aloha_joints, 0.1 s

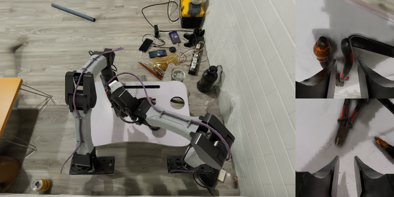R joints 55 86 56 -12 9 9, 249 86 130, 55 50 -67, 67 -74 0, 25. L joints -8 134 106 -65 0 -29, 399 160 16, -5 1 -100, 36 -93 -3, 34. Camera -82 -45 864, 45 1 -89, -1 -100 -2
[-0.132, 2.340, 1.854, -1.139, -0.002, -0.506, 0.39, 0.958, 1.509, 0.983, -0.215, 0.164, 0.153, 0.29]

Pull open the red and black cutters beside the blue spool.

[-0.134, 2.313, 1.807, -1.074, -0.005, -0.503, 0.38, 0.958, 1.509, 0.983, -0.215, 0.164, 0.153, 0.28]
